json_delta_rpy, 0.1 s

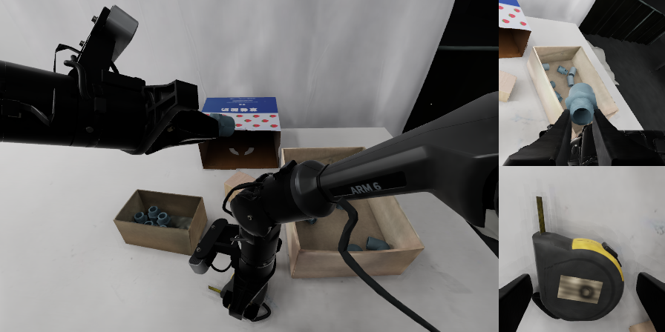R 190 -27 22, 2 6 -100, 93 -36 -1, 96. L 229 32 325, 55 -69 -47, -44 -72 54, 18. Camera -33 -29 482, 77 1 -63, 1 -100 -1

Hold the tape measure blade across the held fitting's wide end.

{"right": {"grip": 0.97}, "left": {"grip": 0.00}}
